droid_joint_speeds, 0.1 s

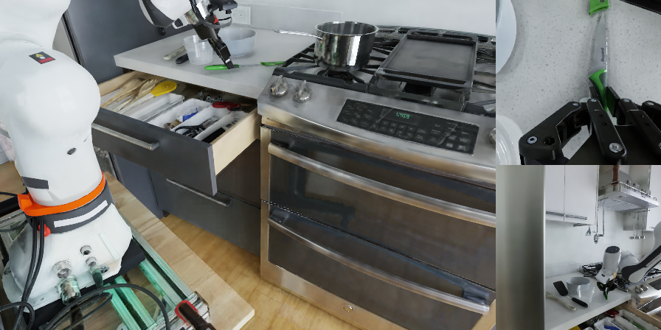R joints 11 21 21 -114 -49 141 -92, 603 285 23, 42 -16 -89, -35 -94 0, 17. Camera -61 -520 369, 55 59 -59, 73 -69 -2

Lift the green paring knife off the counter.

[-0.01, 0.02, 0.00, 0.03, 0.00, 0.00, -0.02, 1.00]
